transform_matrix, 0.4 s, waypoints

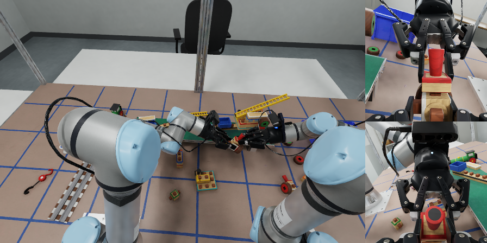R 408 -176 226, -3 95 -31, 96 -6 -28, 31. L 406 -148 194, -16 -90 -41, -96 3 29, 43. Camera -110 57 897, 67 3 -74, 6 -100 1
right matrix: 0.290 0.957 -0.030 0.408 0.303 -0.063 0.951 -0.176 0.908 -0.285 -0.308 0.226; gripper: 0.031
left matrix: 0.249 -0.956 -0.158 0.406 -0.438 0.034 -0.898 -0.148 0.864 0.293 -0.410 0.194; gripper: 0.043

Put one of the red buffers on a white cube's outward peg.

right matrix: 0.289 0.957 -0.019 0.407 0.302 -0.072 0.951 -0.176 0.909 -0.281 -0.310 0.226; gripper: 0.000
left matrix: 0.248 -0.955 -0.160 0.408 -0.434 0.038 -0.900 -0.152 0.866 0.293 -0.405 0.201; gripper: 0.003
